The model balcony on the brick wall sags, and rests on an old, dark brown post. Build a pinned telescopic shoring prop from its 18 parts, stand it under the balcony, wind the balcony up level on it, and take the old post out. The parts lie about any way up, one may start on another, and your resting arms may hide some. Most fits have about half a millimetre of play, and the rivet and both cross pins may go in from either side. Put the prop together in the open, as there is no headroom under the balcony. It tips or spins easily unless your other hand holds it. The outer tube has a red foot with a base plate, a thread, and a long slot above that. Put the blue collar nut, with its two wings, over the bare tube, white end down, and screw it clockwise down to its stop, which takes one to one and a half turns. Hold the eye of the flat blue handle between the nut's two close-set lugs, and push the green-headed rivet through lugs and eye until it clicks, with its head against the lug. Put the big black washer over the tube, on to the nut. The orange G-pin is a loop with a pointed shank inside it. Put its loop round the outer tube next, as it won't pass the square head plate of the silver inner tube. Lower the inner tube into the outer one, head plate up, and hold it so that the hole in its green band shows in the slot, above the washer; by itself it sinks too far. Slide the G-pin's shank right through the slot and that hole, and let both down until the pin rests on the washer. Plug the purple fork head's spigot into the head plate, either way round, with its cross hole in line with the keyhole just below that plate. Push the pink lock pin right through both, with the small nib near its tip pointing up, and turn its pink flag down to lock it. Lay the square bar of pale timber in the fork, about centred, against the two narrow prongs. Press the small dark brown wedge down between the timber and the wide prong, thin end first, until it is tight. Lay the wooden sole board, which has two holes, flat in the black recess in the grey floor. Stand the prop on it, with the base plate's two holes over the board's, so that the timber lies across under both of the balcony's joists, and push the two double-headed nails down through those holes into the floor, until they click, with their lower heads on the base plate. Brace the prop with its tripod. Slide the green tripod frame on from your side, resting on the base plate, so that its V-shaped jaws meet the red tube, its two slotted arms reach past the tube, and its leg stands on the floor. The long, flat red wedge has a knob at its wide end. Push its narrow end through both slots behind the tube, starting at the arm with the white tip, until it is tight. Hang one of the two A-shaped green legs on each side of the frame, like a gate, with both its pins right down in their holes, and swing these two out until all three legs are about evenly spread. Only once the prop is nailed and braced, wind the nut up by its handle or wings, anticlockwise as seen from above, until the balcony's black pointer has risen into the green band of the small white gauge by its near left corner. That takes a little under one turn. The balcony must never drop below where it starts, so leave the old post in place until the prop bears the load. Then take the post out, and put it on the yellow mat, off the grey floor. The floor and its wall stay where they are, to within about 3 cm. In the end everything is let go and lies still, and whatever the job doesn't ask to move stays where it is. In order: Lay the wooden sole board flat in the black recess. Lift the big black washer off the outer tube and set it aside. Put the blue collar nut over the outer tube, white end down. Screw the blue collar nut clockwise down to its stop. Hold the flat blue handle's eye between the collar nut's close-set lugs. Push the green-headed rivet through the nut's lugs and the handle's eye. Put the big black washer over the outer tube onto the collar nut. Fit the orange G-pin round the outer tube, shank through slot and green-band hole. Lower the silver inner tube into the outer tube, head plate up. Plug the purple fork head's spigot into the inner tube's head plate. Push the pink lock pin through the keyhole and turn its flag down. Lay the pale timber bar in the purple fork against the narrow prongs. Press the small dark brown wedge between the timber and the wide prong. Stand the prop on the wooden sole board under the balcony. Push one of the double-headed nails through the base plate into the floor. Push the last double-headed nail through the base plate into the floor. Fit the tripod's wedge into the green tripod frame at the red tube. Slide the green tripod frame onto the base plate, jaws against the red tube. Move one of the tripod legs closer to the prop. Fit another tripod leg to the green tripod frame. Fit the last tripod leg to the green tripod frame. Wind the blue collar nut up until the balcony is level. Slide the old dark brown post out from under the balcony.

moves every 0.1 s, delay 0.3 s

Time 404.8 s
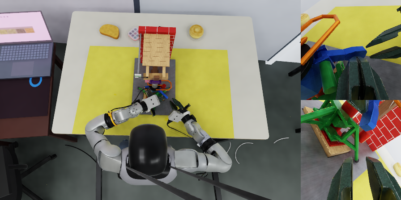C573 R530738326448518583552429548016e577714252 L520728326581535548542523412000e443716287

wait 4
L496498490
L492495481
L487486475
L484478475
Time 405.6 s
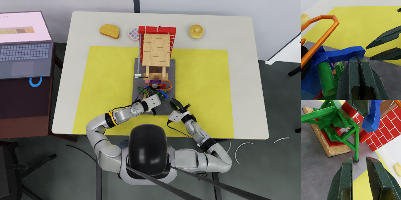C573 R530738326448518583552429548016e577714252 L520729327580535548542523412000e443715287

L474472485499503499500
L466469494499505499500
L466476509499507498500
L472483517499509497500
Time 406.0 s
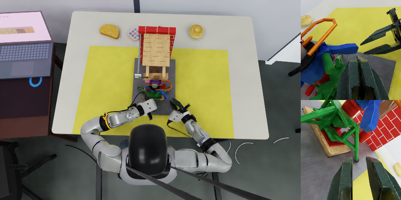C573 R530738326448518583552429548016e577714252 L515723321580535549542525413000e437713284

L474491523499508497500
L472495528501507499500
L471498530501508499500
L471499530501507499500
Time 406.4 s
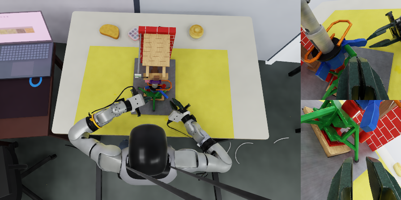C573 R530738326448518583552429548016e577714252 L503717323584535541535522409000e429705279

L474503531501507499500
L476508533500508500500
L479511531500507501500
L492518522500503501500
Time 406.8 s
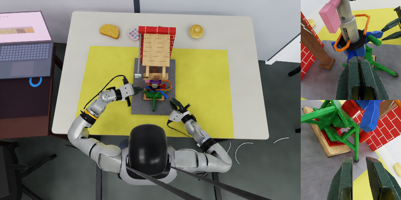C573 R530738326448518583552429548016e577714252 L494716333588533533527522406000e430705280

L504522511
L512520505
L510516505
L508513504
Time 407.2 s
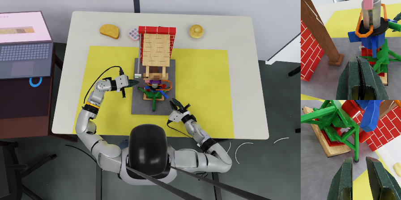C573 R530738326448518583552429548016e577714252 L490719342591533527520522405000e435706286

L507507501
L508502499
L509500497
L509501497
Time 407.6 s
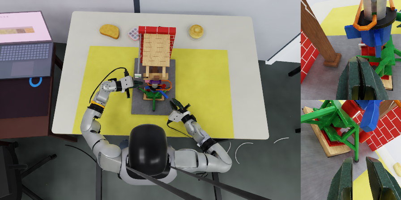C573 R530738326448518583552429548016e577714252 L495726344590533526520522404000e439710288

L508500497
L508501497
L507500497
L504500498
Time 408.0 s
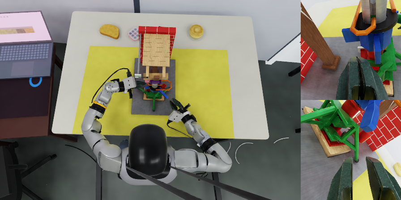C573 R530738326448518583552429548016e577714252 L498726344590533527520523405000e440710288

L501499498
hold
hold
hold
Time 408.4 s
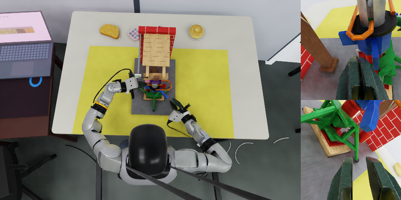C573 R530738326448518583552429548016e577714252 L500727343590533527520523405000e440711288

hold
L498500494499495500500
L497500489499490501500
L500497487499484500500
L503493490501481498500
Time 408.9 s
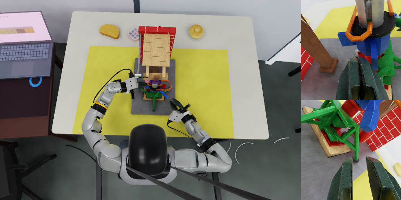C573 R530738326448518583552429548016e577714252 L500727343590534528521523405000e439711288

L506493489504487491500
L507493488507493485500
L508492487510499481500
L508490488513500480500
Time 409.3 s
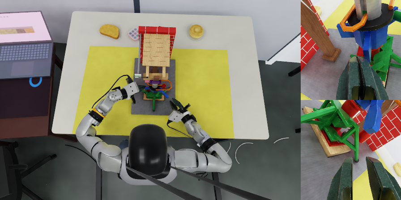C573 R530738326448518583552429548016e577714252 L498728340582535546540523411000e434712282

L512490485510501487500
L515491482506501494500
L513494485503501499500
L516498487
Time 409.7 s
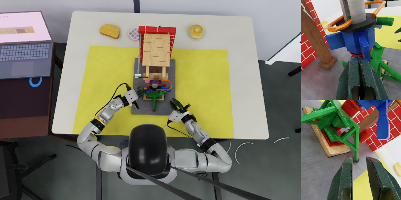C573 R530738326448518583552429548016e577714252 L500728335584516551547521415000e434718275

L517500490
L520500489
L514500492
L512500494
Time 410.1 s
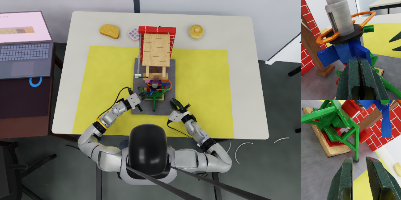C573 R530738326448518583552429548016e577714252 L504725332584509553550524417000e435720274

L512500496
L513500497
L512500498
L511500498
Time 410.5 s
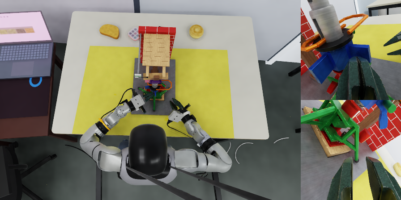C573 R530738326448518583552429548016e577714252 L508725330584510553550524417000e437721275

L510501499
L509501499
L506501499
L503501498
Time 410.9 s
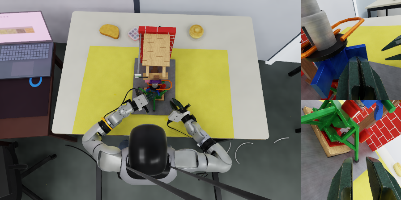C573 R530738326448518583552429548016e577714252 L512725330585509552549524416000e439722276

L502501498
L502501498
L502501498
L502501499
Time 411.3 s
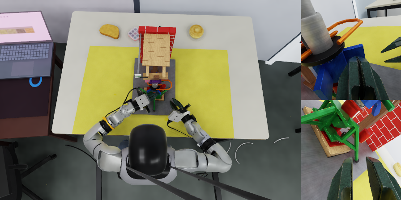C573 R530738326448518583552429548016e577714252 L513725330585510552549524416000e439722277

hold
hold
hold
hold
R511502510492500503529 L493499492
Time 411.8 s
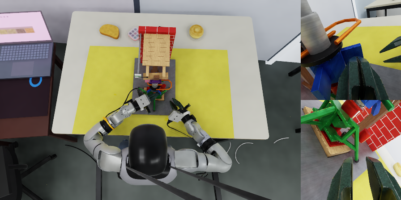C573 R530738326448518583552429548016e577713253 L514725330585510552548524416000e439722277

R522504519485500507529 L487499484
R520503517487501506516 L490496485
R518499519487501509500 L485491484502501497500
R516496523485499511500 L477492481
R515490529485498514500 L468493491
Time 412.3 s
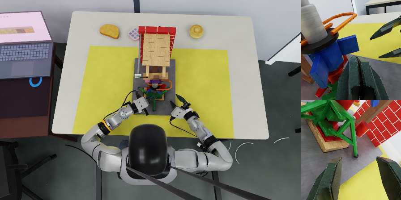C573 R533739330446524581554436555043e577712255 L511726327585512552548524416000e437722274

R511487528485497515500 L467489504501501497500
R507489520489498512500 L474491511
R504486517491498512500 L481496522
R500481518492497513500 L488498532
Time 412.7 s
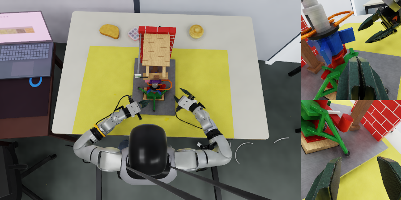C573 R537737338441530575560454566044e577712261 L502725323585511551547525416000e431719268

R498476521494497513500 L488500538
R496472520494496514500 L498501527
R494467519495495515500 L508501516
R494467517496496514500 L513501508
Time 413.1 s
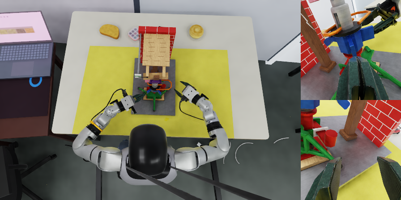C573 R537732345433528568562471573044e575712268 L497724331586509550547525415000e431717270

R493466516497495514500 L507503505
R491464515498494514500 L501503503
R490460516499494515500 L498501502
R495473510500497510500 L498500502
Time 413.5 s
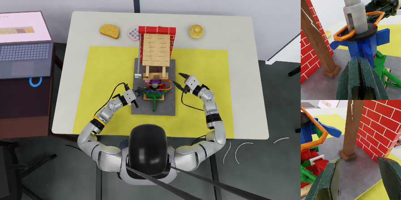C573 R534721351425521562561485578044e572710276 L500724336586508550547524415000e434719275

R490475511500497509500 L498499502
R482472513501495510500 L498499502
R478468516502494512500 L498499502
R487480511501497508500 L499499502
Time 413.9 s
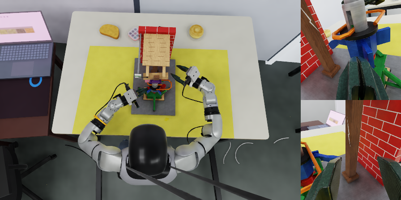C573 R530711356419510558557495582044e568708283 L500724336586509551548523415000e435719275

R488494509500499504500 L499499501
R485500508
R483501509
R487500508
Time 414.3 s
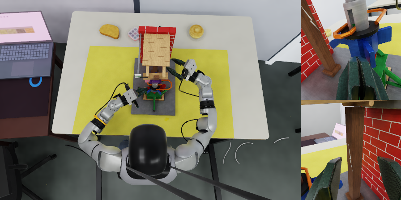C573 R525704360416501554554500584044e563707289 L500725336586509551548524415000e435719275

R489499507
R490498506
R490497505
R491497505
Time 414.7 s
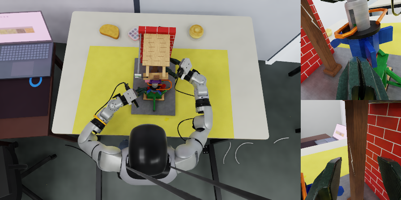C573 R519706362415500553553502585044e560708292 L500724337585509551548524416000e435719275

R491497505
R491497505
R493495503
R496494502
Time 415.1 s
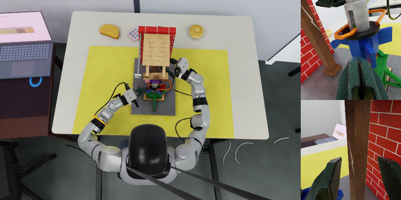C573 R517708364415500553553502585044e557708293 L500724337585509551548524416000e435719275

R497493501
R497493501
R496492500
R496493500
